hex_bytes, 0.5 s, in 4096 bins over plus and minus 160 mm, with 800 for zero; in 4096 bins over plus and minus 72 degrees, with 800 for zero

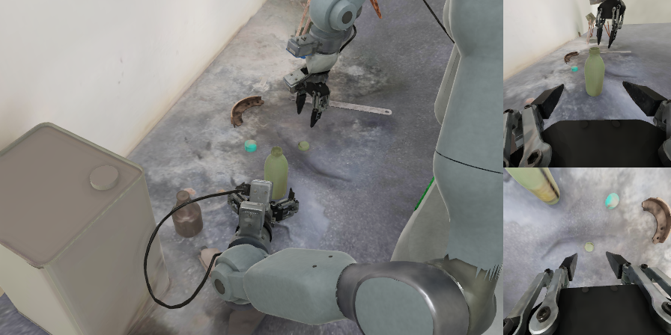R 136 783 936, -11 99 -1, -50 -5 86, 56. L 33 783 703, 16 30 94, 99 -1 -17, 101. Camera 890, 0 72 70, 100 0 0

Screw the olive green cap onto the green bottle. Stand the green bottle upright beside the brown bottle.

7EC7DF9238407A17A071D7B8819880793822830000
